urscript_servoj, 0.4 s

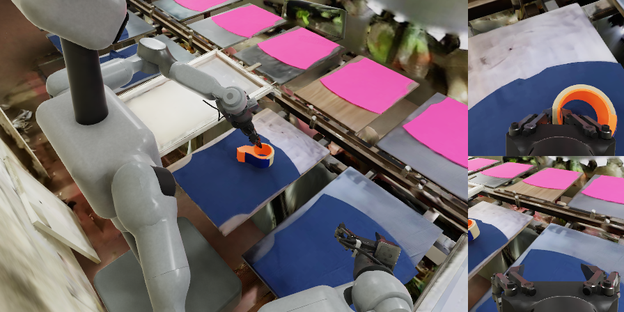R joints 69 -28 -81 88 37 -31 -72, 409 -560 248, 70 42 -58, 50 -86 -2, 89. L joints -20 -69 67 -90 -132 34 -59, 544 -52 75, 40 -18 -90, -39 -92 1, 15. Camera -112 -634 997, 44 50 -75, 76 -66 1
servoj([1.2015, -0.4839, -1.4101, 1.5380, 0.6493, -0.5488, -1.2499]) # right
rq_move(0) # right
servoj([-0.3441, -1.2001, 1.1625, -1.5648, -2.2985, 0.5948, -1.0378]) # left
rq_move(213) # left

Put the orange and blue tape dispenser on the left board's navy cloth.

servoj([-0.4713, -1.1922, 1.1736, -1.6034, -2.4198, 0.5984, -1.0773]) # left
rq_move(255) # left
